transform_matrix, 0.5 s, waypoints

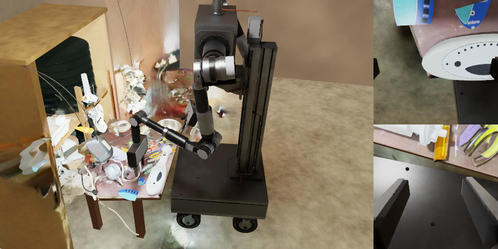R 225 -82 169, 38 9 -92, 22 -97 0, 37. L 416 284 167, 0 0 -100, -17 -99 0, 82. Base. Camera 55 1540 1319, 8 -82 -56, -100 -9 0
right matrix: 0.896 0.223 0.383 0.225 0.205 -0.975 0.089 -0.082 0.393 -0.002 -0.919 0.169; gripper: 0.037
left matrix: 0.986 -0.170 -0.004 0.416 -0.170 -0.986 -0.002 0.284 -0.003 0.002 -1.000 0.167; gripper: 0.082
base: 0.000 0.000 0.000

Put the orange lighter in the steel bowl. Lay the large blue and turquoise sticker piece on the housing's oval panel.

right matrix: 0.896 0.230 0.381 0.225 0.212 -0.973 0.088 -0.082 0.391 0.001 -0.920 0.169; gripper: 0.038
left matrix: 0.985 -0.171 -0.004 0.416 -0.171 -0.985 0.003 0.284 -0.004 -0.003 -1.000 0.167
base: 0.022 -0.001 0.000
